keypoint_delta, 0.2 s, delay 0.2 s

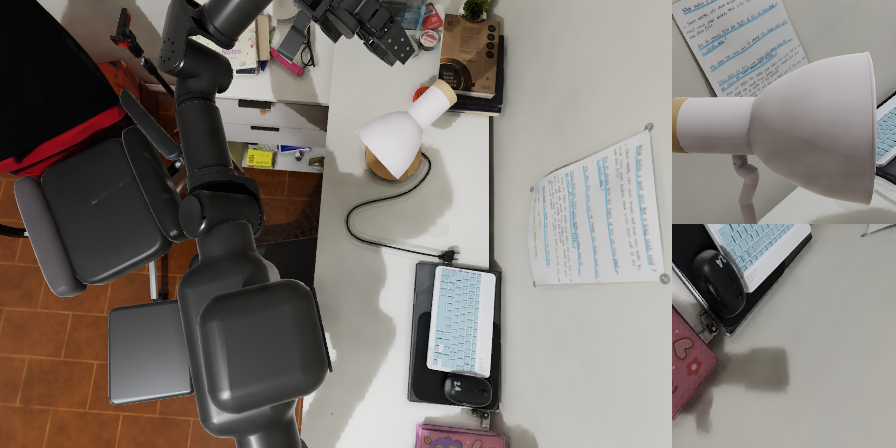R 204 673 -424, 63 59 50, 63 -2 -78, 105. L 112 525 382, 75 43 -50, -11 83 55, 81. Camera 916, 0 98 19, 100 0 0

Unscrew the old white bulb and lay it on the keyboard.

R504501536493490506497494522 L555541472497490488496519508
